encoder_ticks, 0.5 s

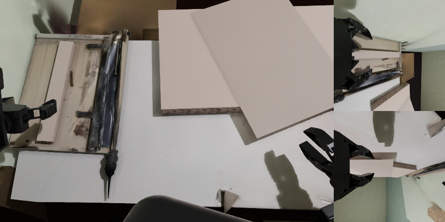R joints -7 -96 65 -120 23 9 -33, 359 -324 116, 79 46 -42, 38 18 91, 28. L joints 15 46 26 -124 72 69 23, 423 404 134, 64 -1 -77, -2 -100 0, 72. Camera 145 35 838, 35 2 -94, 5 -100 0
1973,961,2790,682,2306,2152,1674,28,2217,2566,2339,635,2867,2832,2304,72

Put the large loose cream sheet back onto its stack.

done
